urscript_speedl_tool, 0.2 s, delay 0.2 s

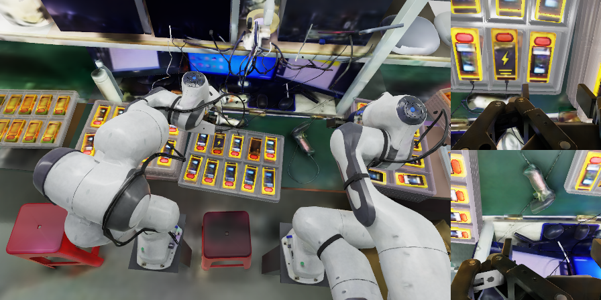R 429 759 498, 3 89 45, -100 0 6, 88. L -89 924 605, -1 99 15, -99 -2 12, 58. Camera 1152, 2 88 47, 100 -2 0

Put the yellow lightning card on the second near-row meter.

speedl(in_tool([0.000, 0.000, 0.000, 0.00, 0.00, 0.00]), a=5) # right
rq_move(0) # right
speedl(in_tool([-0.017, -0.063, 0.081, 0.02, 0.12, 0.01]), a=5) # left
rq_move(86) # left
